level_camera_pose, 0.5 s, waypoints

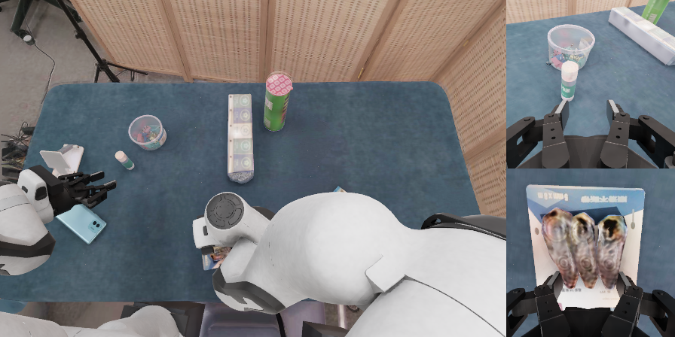R -54 845 132, 0 100 1, -20 -1 98, 62. L -416 763 275, 51 62 60, 82 -15 -55, 46. Camera 862, -1 93 38, 100 1 0
R486711283500600501480499598062 L396691319551562560582485445046

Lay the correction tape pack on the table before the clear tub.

R486704283500600501482499598022 L411674304565566539575455452046
